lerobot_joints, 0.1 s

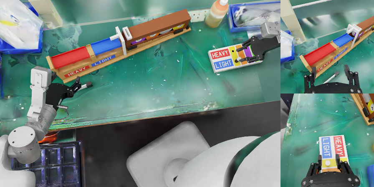R joints 39 99 -79 -92 52 -21 54, 287 -384 86, 26 67 -69, 94 -35 0, 34. L joints -74 75 90 -104 -75 17 -13, 505 208 196, 62 -57 -54, -68 -73 0, 70. Camera 192 124 948, 19 -12 -97, -53 -85 0
{"right_j1.pos": 39.0, "right_j2.pos": 99.2, "right_j3.pos": -79.4, "right_j4.pos": -91.9, "right_j5.pos": 51.8, "right_j6.pos": -21.0, "right_j7.pos": 53.9, "right_grip.pos": 49, "left_j1.pos": -73.9, "left_j2.pos": 74.6, "left_j3.pos": 89.9, "left_j4.pos": -104.5, "left_j5.pos": -74.8, "left_j6.pos": 17.1, "left_j7.pos": -13.5, "left_grip.pos": 99}

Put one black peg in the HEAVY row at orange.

{"right_j1.pos": 38.5, "right_j2.pos": 98.7, "right_j3.pos": -80.0, "right_j4.pos": -90.7, "right_j5.pos": 51.6, "right_j6.pos": -22.3, "right_j7.pos": 54.1, "right_grip.pos": 49, "left_j1.pos": -73.9, "left_j2.pos": 74.6, "left_j3.pos": 89.9, "left_j4.pos": -104.5, "left_j5.pos": -74.8, "left_j6.pos": 17.1, "left_j7.pos": -13.5, "left_grip.pos": 100}
